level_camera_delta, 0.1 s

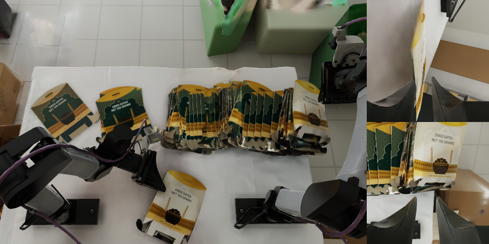R 388 662 313, 6 90 44, 100 -7 2, 27. L -51 846 102, 89 35 -28, 33 -94 -12, 20. Camera 898, 2 94 34, 100 -2 0

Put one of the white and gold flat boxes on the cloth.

R489508507493510477499 L471510500497501503501
